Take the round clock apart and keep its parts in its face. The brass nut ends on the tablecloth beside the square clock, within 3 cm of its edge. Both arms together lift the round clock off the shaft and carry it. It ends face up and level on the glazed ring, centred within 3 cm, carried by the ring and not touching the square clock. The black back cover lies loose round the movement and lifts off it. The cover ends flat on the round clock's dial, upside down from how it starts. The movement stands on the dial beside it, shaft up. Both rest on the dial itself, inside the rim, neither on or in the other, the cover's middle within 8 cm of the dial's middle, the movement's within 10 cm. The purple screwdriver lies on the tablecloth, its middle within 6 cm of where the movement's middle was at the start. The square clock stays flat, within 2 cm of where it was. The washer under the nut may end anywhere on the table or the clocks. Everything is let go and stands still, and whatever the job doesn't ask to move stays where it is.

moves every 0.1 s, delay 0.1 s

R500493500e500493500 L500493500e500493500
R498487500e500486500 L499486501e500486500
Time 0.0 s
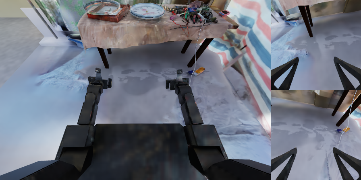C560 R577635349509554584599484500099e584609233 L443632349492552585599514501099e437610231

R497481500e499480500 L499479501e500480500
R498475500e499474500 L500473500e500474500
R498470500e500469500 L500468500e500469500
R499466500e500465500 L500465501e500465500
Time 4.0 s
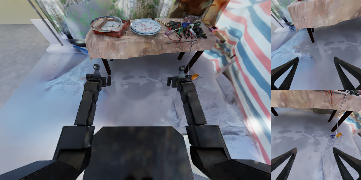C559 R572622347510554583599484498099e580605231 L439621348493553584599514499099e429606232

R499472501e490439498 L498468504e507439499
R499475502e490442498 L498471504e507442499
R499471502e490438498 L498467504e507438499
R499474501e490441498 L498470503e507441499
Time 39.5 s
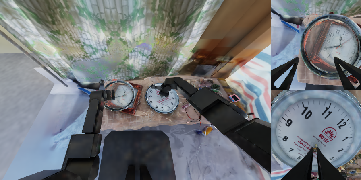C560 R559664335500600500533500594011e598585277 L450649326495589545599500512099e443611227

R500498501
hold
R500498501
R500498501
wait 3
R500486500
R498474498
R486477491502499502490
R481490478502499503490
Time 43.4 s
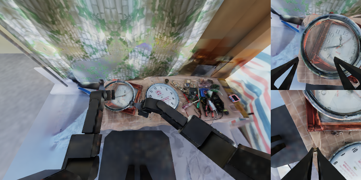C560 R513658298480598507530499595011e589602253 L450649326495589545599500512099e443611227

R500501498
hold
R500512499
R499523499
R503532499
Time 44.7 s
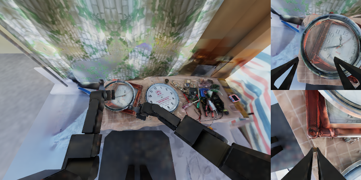C560 R511672297479598506529501596010e584603255 L450649326495589545599500512099e443611227

R494505506
R495505507
R496505508
R497504506
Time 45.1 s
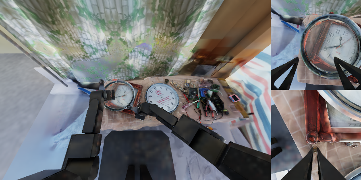C560 R509674298479598506529501596010e582604256 L450649326495589545599500512099e443611227

R498502504
R499500504
R500499505
R500499505
R500499504
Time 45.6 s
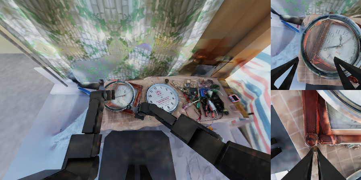C560 R509675299480598506529500596010e581604257 L450649326495589545599500512099e443611227

R499499502
hold
hold
hold
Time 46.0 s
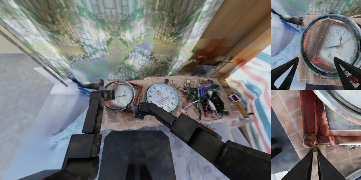C560 R508675299480598506529500596010e581603257 L450649326495589545599500512099e443611227

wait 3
R500499500500500501514
R500499500500500501510
R501500500500500500509
R502500500
hold
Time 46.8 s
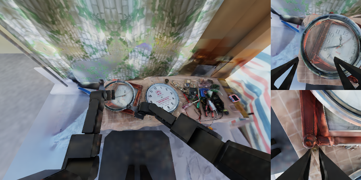C560 R508675299479598506529500596020e581603257 L450649326495589545599500512099e443611227

hold
R507490497
R513480494
R514468492
R514464491
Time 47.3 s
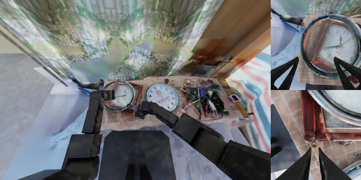C560 R512669300481598507529499596020e584603256 L450649326495589545599500512099e443611227

R507471490
R507471496500502503500
R513469501500504502500
R515474502501504501500
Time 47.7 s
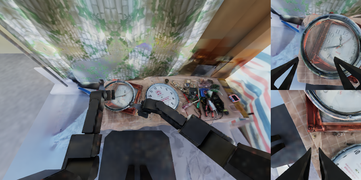C560 R514659299480598507530499595020e590602254 L450649326495589545599500512099e443611227

R521486508501508502500 L510499501500500500495
R525495512500512503500 L521498502501500500495
R533500515500514501500 L529498502
R535501516499514501506 L536497502500502498494
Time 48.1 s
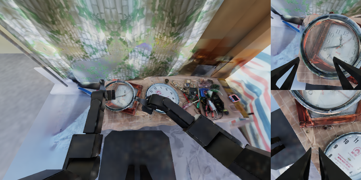C560 R524653306480597513543497590020e595600252 L454649326494589545599501513094e445611228

R532502515499514502506 L533496503500502499494e511500506
R534503517500514501500 L530496504e508500508
R537505516499514501500 L531495506501502499494
R537505516499515501500 L531496505501501499494
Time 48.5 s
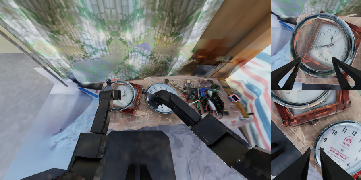C560 R534652315479596518558498581025e600598251 L463648327494589545599500511086e450611229

R537505516499515500500 L534496504
R535504516499514501505e512493498 L534496504500502499494e510499510
R536503518499514501505e511493500 L532496505501502499494e506499513
R539502520500514500500 L530496506
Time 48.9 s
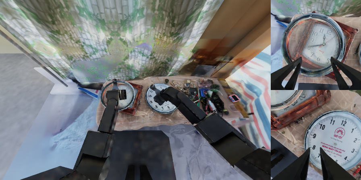C560 R546654321481596520572499569029e603596250 L475647328495589545599500510077e455612231

R537498526501515501500 L528497504500501499495
R535498525501515501500 L532496504500501499495
R536499524501515501500 L535495505e509498515
R538500521501515501506 L533495505501501499494e505497517
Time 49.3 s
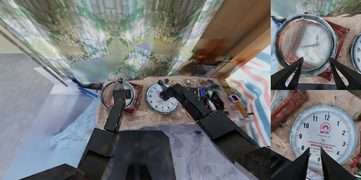C560 R558654331484595526584500554029e605595251 L484647328495589546599499512072e458611235

R540501520501515501506 L532496505500503500494
R539501518500514501500 L526497504
R541503513500514500506 L530497503500501500494
R543505510501514500506 L534495504501502499494e508496517
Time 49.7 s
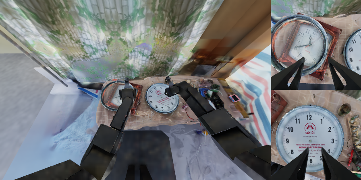C560 R569654337487595529592501539035e606594252 L492647329495589545600500510065e460611239

R544508506501514500500 L534495503e504496520
R545510502501514500507 L529496506501503500494
R543510499501513501506 L523499504500502500494
R544512496500513500500 L526500502
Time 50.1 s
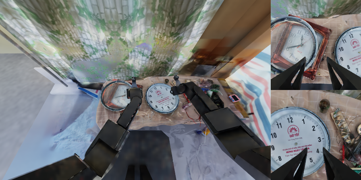C560 R583657341492594534597500523044e608593251 L502646330497589546600500508056e463610244

R533510494499510500500 L523496503e505495516
R517507493498505500500 L528498504501501500495e506494521
R506503494 L530503505501502501495
R504503494 L531512502496500501500
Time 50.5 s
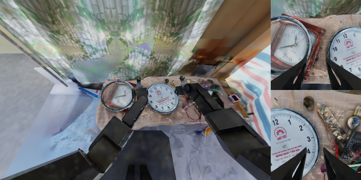C560 R592659341495593535599500513045e609592251 L510646331497588547600499508051e467608249

R504502495 L536515498493499498500e524490521
R504503494 L534514501494499498500e519488525
R504502495 L522512504497501501500
R504502494e500501495 L516509500497500500500e509493514
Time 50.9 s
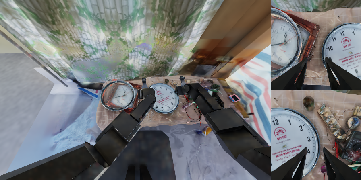C560 R592659341495593535599500513045e609592251 L520652331497591541600499510049e473606256

R503502495 L515507498496499499500
R501501497 L511501503
Re499500500 L509499501e500494512
L511500500e501493513
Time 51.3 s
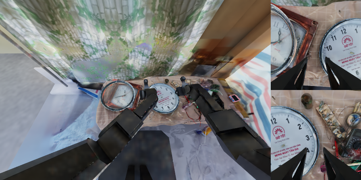C560 R594659340495594535599501512045e609593249 L524656330497593537599499512049e475604260

L510501505501502501500
Re499500500 L504503503e501494512
L505504500
L506497504
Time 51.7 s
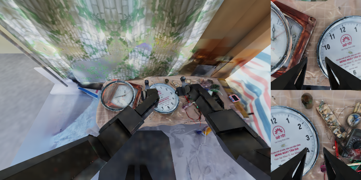C560 R594659340495594535599501512045e609593249 L527658330497593536599499511049e475602263

L503499501
L503498501
L503497501
L503497501
L504497501
L503497502
L503498501
L502498501
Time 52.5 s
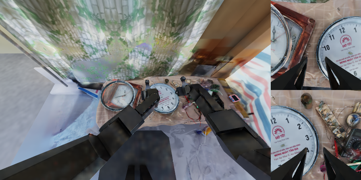C560 R594659340495594535599501512045e609593249 L526658331497593536599499511049e475602264

L503499499
L502498499
L502499500
hold
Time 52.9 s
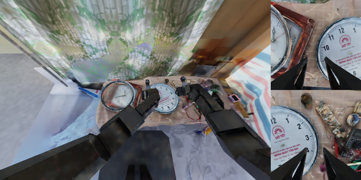C560 R594659340495594535599501512045e610593250 L527658331497593536599499511049e476602265

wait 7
B503497500
B504493500
B506489500
B507485499
B508484500
B508484500
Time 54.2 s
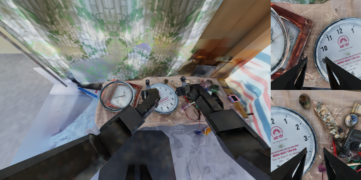C560 R595660333495594535599501511045e610593243 L528658325497593536599499511049e476602259

B508484500
B506488500
B504492500
B503495500
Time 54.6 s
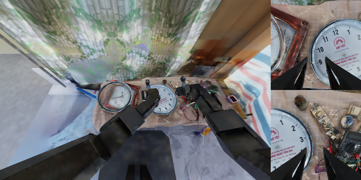C560 R585657336495594535599501512045e601590246 L518655328497593536599499511049e467599261

hold
hold
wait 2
R492504495 L494507496498499500500
R485509490 L488514493496499500500
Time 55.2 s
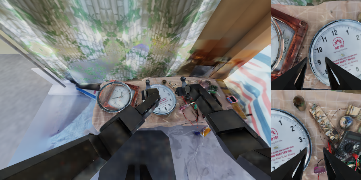C560 R585657336496594535599500512045e600590246 L518655327497593536599499511049e467599261

R484508491 L488513493497500501500
R486503497 L489510495
R493497504 L491508495
R496496504 L493507495
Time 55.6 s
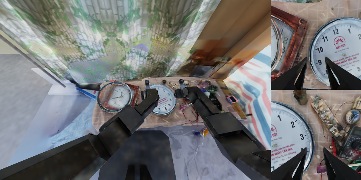C560 R583660333496594534599501511045e599592244 L518656327498594535599498511049e466599261

R497497503 L493506495
R497497502 L493506495
R498498501 L493505496
R498499501 L496503498
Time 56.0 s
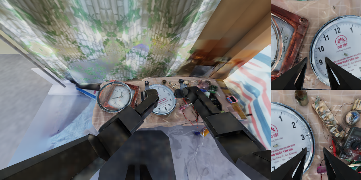C560 R582659333496594534599501512045e599592244 L516658326497594534599499511049e466599260

hold
hold
hold
R494504500504500500500 L497502500507499501500
R488508499508501501500 L495505499514499502500
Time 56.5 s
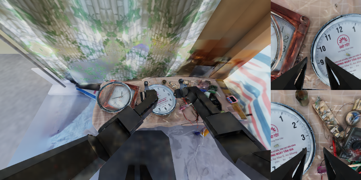C560 R582659334496593536599500512045e599592243 L516658327497593536599499511049e465600259

R489514495504500501500 L496510493512500502500
R494520489 L497509494509500501500e495504490
R503514494 L498501501505500500500e494499503
R506513495 L499502504503501501500
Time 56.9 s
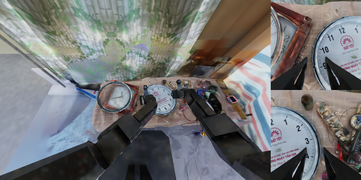C560 R578662334495590542599501512045e596594242 L514663324495587549599499513049e465602254

R503512497 L501502507
R502513496 L502504504
R501508498 L504500504
R502503500 L506499504e501495510
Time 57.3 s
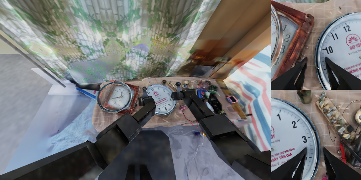C560 R578667332495591541599501511045e596594243 L512667324493586550599501512049e464602254

R502499502 L508497505e501495510
R502499502 L505492508502502501500
R502499502 L503493507
R501499502 L503493506
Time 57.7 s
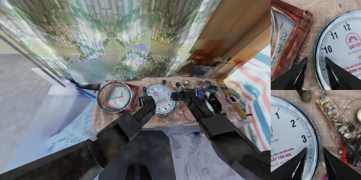C560 R579668333495591541599500511045e595594243 L513667324495587549599499513049e464602256

R501499501 L503493507
L503493507
L502494505
L501497502
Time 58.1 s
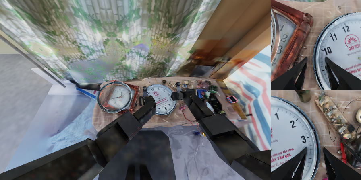C560 R579668333495591541599500511045e595594243 L513666325494586550599499513049e464602256

L501498501
L501498501
L501498501
L501498501
L501498501
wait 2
L501500504498504500500
L501502507497507500500
L498502510498507500500
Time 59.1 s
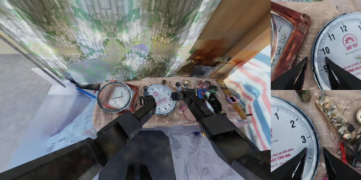C560 R579668333495591541599500511045e595594243 L516665327498587549600498507049e463601258

L491505505498503501500
L491508502497503501500e490495512
L495507502496505500500e490494515
L493503510498506502500
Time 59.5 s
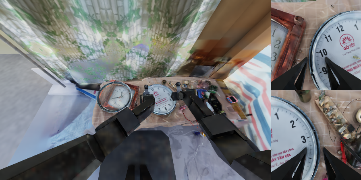C560 R579668333495591541599500511045e595594243 L516666328502588547600498499049e462599262

L492504508498504501500
L494506502498502501500
L493506498
L494505497
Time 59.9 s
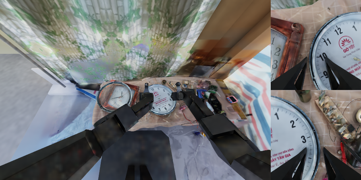C560 R579668333495591541599500511045e595594243 L516666331503589546600499496049e460598265

L494503498
L494503499
L494503499
L496502499
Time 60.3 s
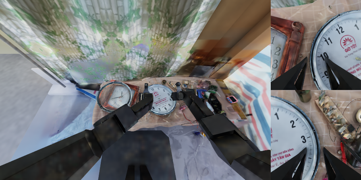C560 R579668333495591541599500511045e595594243 L515667331503589546600499496049e460598265

hold
hold
hold
R500499500500500500460 L500500499499500500460
